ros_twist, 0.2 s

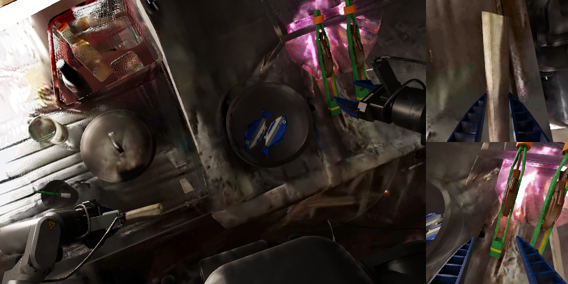R 372 -416 114, 62 28 -73, 33 -94 -8, 65. L 267 274 -59, -3 -42 -90, -100 8 0, 33. Camera 183 9 1001, 19 -7 -98, -32 -95 0

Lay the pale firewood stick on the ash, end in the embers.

right_twist: {linear: {x: 0.028, y: 0.258, z: 0.059}, angular: {x: 0.36, y: -0.10, z: 0.11}}
right_gripper: {position: 0.067}
left_twist: {linear: {x: 0.000, y: 0.000, z: 0.000}, angular: {x: 0.00, y: 0.00, z: 0.00}}
left_gripper: {position: 0.000}
